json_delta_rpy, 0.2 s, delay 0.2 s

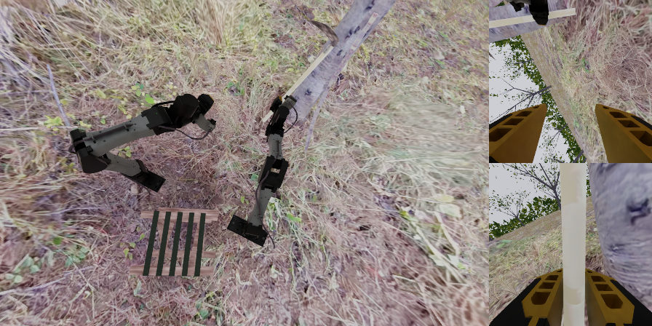R 695 -153 277, 98 18 -12, 13 -93 -33, 21. L 376 130 396, 84 -14 -52, -45 35 -82, 66. Camera -3 -129 1100, 31 0 -95, 44 -89 14

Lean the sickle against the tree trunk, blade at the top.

{"right": {"position": {"x": 1.8, "y": -2.8, "z": -8.0}, "rotation": {"roll": 0.2, "pitch": 1.1, "yaw": -0.6}, "grip": 0.00}, "left": {"grip": 0.71}}
